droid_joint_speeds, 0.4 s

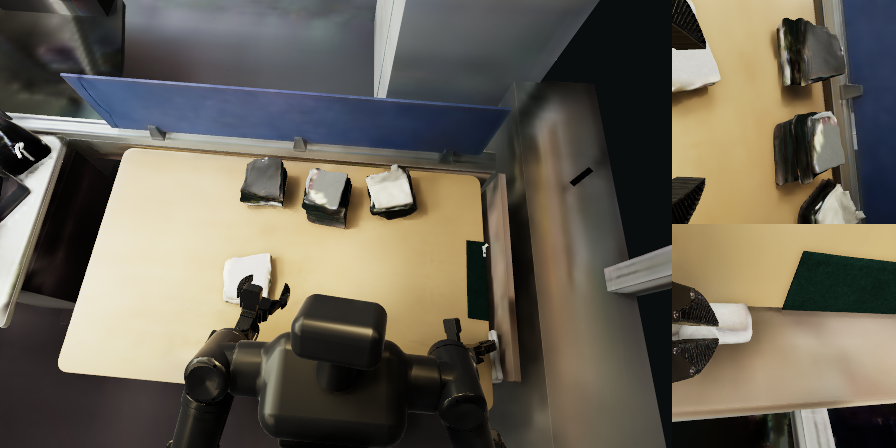R joints 39 -22 1 -103 -4 46 -45, 132 -537 45, 33 -78 -53, 0 -56 83, 11. L joints 58 12 4 -143 6 27 -1, 263 231 205, 80 -12 -59, -16 -99 -3, 105. Camera 16 7 1424, 35 2 -94, 8 -100 1

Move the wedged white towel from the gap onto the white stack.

[0.11, -0.01, -0.05, -0.26, -0.02, 0.15, -0.01, 1.00, 0.00, 0.00, 0.00, 0.00, 0.00, 0.00, 0.00, 0.00]
